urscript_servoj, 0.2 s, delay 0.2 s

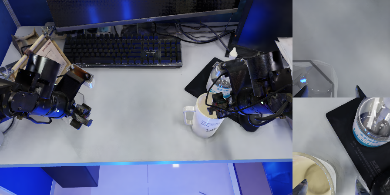R joints 12 67 42 -29 -4 -1, 297 -234 112, 53 18 -83, 25 -97 -6, 53. L joints -23 79 49 -27 4 14, 308 153 97, 42 -29 -86, -62 -78 -4, 53. Camera -41 -6 627, 58 -3 -81, -6 -100 0
servoj([0.2074, 1.1671, 0.7312, -0.5049, -0.0738, -0.0214]) # right
rq_move(101) # right
servoj([-0.4001, 1.3864, 0.8611, -0.4759, 0.0740, 0.2530]) # left
rq_move(102) # left

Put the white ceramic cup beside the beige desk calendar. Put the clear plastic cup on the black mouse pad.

servoj([0.2092, 1.1732, 0.7239, -0.4870, -0.0716, -0.0228]) # right
rq_move(255) # right
servoj([-0.4011, 1.3923, 0.8461, -0.4458, 0.0769, 0.2427]) # left
rq_move(255) # left
